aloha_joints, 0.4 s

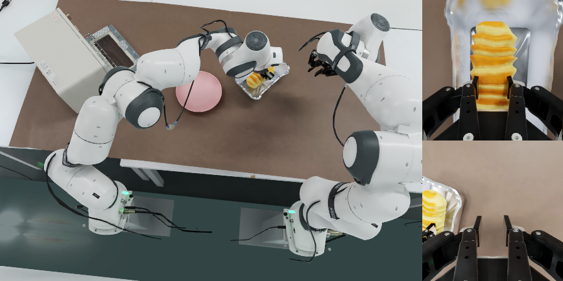R joints -28 -3 27 -127 19 129 11, 546 -368 140, 10 24 -97, -38 -89 -26, 30. L joints -34 43 -23 -78 27 137 -22, 569 -169 46, 24 -20 -95, -63 -78 0, 38. Camera -145 -10 1166, 32 2 -95, 10 -99 1
[-0.591, 0.756, -0.399, -1.360, 0.467, 2.389, -0.384, 0.43, -0.496, -0.052, 0.464, -2.213, 0.339, 2.246, 0.197, 0.35]

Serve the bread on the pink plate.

[-0.574, 0.694, -0.430, -1.339, 0.435, 2.296, -0.363, 0.42, -0.496, -0.052, 0.464, -2.213, 0.339, 2.246, 0.197, 0.34]
